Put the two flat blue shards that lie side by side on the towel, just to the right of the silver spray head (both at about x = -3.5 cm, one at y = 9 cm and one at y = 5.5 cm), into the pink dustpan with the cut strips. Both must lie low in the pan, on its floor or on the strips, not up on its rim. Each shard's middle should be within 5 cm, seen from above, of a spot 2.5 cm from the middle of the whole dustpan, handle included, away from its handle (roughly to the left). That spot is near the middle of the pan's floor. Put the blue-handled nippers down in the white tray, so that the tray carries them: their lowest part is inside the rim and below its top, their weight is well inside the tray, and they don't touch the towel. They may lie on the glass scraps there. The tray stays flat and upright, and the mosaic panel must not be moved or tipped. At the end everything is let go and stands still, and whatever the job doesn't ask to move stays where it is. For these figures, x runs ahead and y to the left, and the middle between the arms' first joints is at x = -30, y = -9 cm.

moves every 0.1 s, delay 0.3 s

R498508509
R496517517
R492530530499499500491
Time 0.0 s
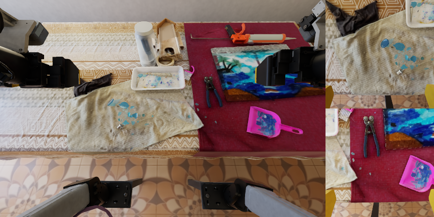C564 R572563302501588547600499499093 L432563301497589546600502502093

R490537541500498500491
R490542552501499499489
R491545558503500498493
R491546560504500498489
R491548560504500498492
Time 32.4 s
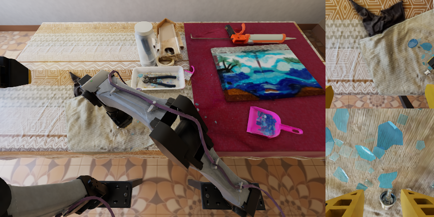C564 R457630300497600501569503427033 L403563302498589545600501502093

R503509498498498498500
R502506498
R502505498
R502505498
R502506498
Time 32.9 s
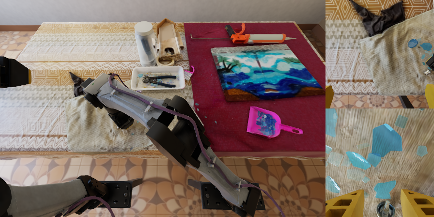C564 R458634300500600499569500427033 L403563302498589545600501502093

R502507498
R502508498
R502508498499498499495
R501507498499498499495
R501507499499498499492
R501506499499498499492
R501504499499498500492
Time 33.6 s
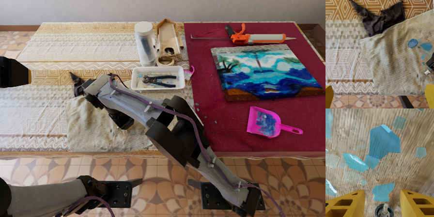C564 R458635299500600499569499427031 L403563302498589545600501502093

R500501499500498500492
R501501499500499500492
R501501499499499500492
R501501499499499500493
R501501499499500500495
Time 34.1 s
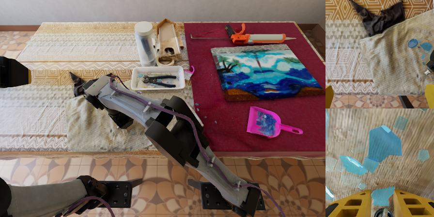C564 R459637299501600498569498428018 L403563302498589545600501502093

R501501499499500500495
R501501499500500500506
hold
hold
hold
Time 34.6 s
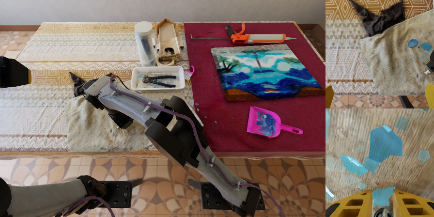C564 R459637299501600498570498429017 L403563302498589545600501502093

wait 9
R503499500
R504497502
R506484503
R507471504
R518453504501500498500
R527437506
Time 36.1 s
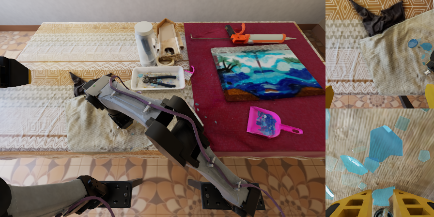C564 R459637299501600499570498429017 L403563302498589545600501502093

R551442506504500499500
R569442506506500500500
R580452506509499501500
R571463513512498504500
R567476514513497504500
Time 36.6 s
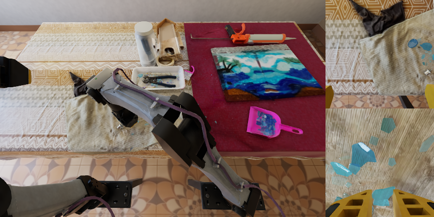C564 R469629297508600494571490430017 L403563302498589545600501502093

R566482515513497504500
R567482515513497504500
R568480516514496504500
R568480516514496503500
R570481514514495502500
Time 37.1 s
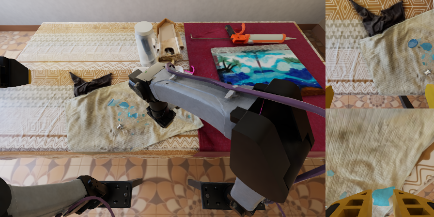C564 R504623295512599495570488430017 L403563302498589545600501502093

R571483513512495502500
R572484513511495502500
R573485513510495502500
R573485511510494501500
R573486510509493501500
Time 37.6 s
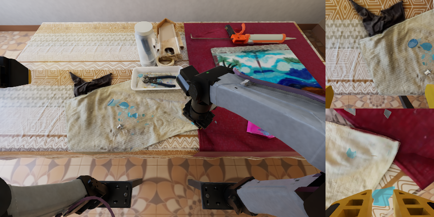C564 R536621295511599500570493429017 L403563302498589545600501502093

R572486509509492501500
R572487510509492501500
R572488509509491501500
R572491510509491501500
R572494513509491500500
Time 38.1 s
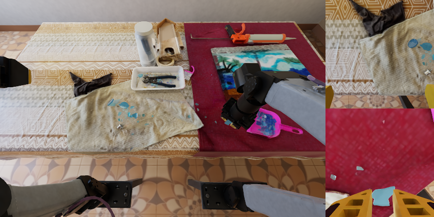C564 R569621295510599501568494427017 L403563302498589545600501502093

R566498518509491499500
R562498522510491498500
R550495524511492498500
R542494524511493497500
R528490523510495497500
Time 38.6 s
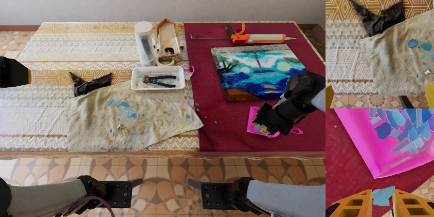C564 R597624290507600499569495427017 L403563302498589545600501502093

R519487522510496497500
R513485521510498497500
R512485520510499497500
R512485519509500497500
R512485519509501497500
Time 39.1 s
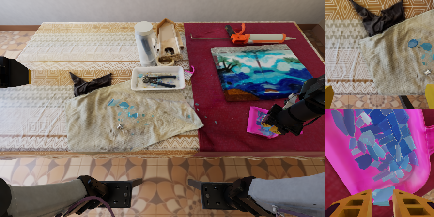C564 R606627292506600501573496432017 L403563302498589545600501502093

R510488515508501497500
R506493509505501498500
R503496504
R501496503
R501496502
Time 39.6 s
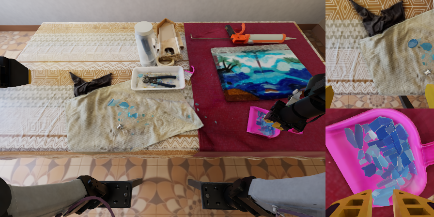C564 R608624295507600506573499432017 L403563302498589545600501502093

R501497501
R501498501
R501498500
R501498500
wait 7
R500504500499500501500
R500511500497500503500
R500518499494500505500
R499526498492500506500
R497532496490499508500
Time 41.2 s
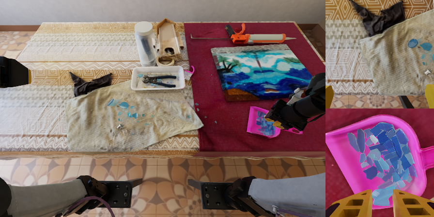C564 R609624296508599508573500432017 L403563302498589545600501502093

R495533494490499508500
R496527495491499507500
R496522496493500506500
R496518496494500505518
R496516496495500504518
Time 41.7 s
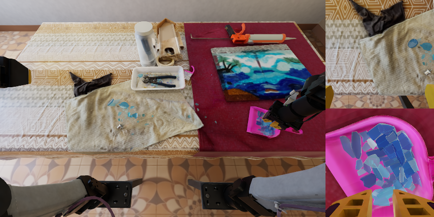C564 R610629297504600503573499432017 L403563302498589545600501502093

R496515495495499504511
R495515495495499504500
R495515495495499504500
R496515495495500504500
R496512496496500504500
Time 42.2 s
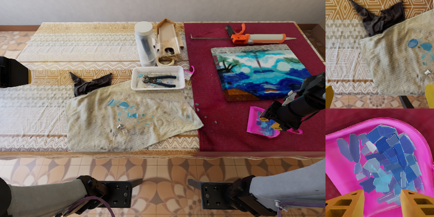C564 R610630298503600502573499432033 L403563302498589545600501502093

R497506497497500502500
R498502498
R498500499
R498500498
R498500498
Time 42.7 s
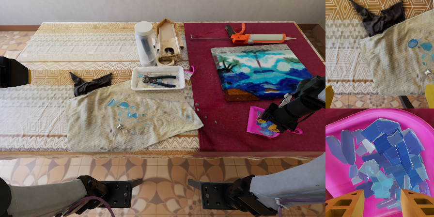C564 R610634297501600498573499432033 L403563302498589545600501502093

R498500498
R498500498
R499500498
R499500498
R499500498
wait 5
R500491500
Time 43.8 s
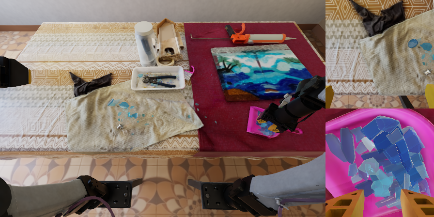C564 R609634296500600498573498432033 L403563302498589545600501502093

R500481500
R500466500503500498500
R498455499505500496500
R495443496510500491500
R493434495515500486500
R490434493517500484500
R485442490515500485500
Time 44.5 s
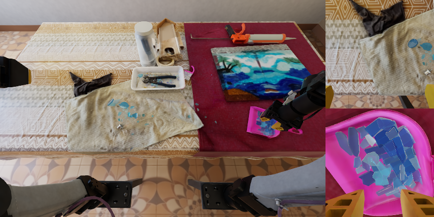C564 R610629297500600497573498432033 L403563302498589545600501502093

R483458487511500488500
R485469487508501489500
R491483489505502492500
R496492493502502494500
R500498495500502496500
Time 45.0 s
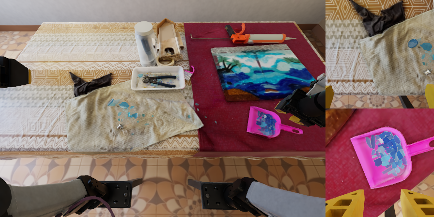C564 R607604296516597520574501433033 L403563302498589545600501502093

R500500496500501496500
R500500496501501496500
R500500497501501496500
R501498499502501496500
R503494502503500496500
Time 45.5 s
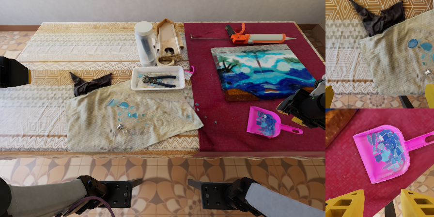C564 R604600293519596522573501432033 L403563302498589545600501502093

R504495503503500497500
R503498503
R502500503
R501500502
hold
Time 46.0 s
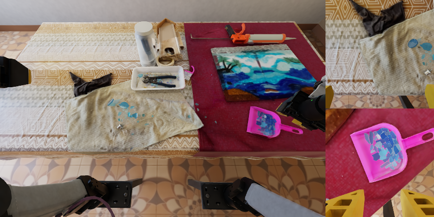C564 R604600292522595522573499432033 L403563302498589545600501502093

hold
hold
hold
hold
hold
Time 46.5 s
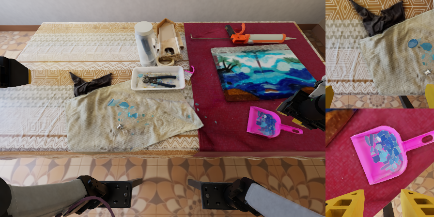C564 R604600293523595523573499432033 L403563302498589545600501502093

hold
hold
hold
hold
hold
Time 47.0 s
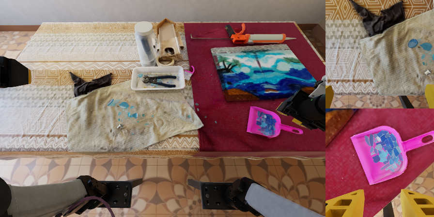C564 R604600293523595523573499432033 L403563302498589545600501502093

hold
hold
hold
hold
hold
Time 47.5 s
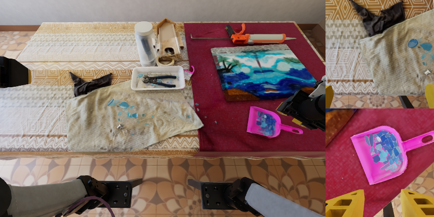C564 R604600293523595523573499432033 L403563302498589545600501502093

done
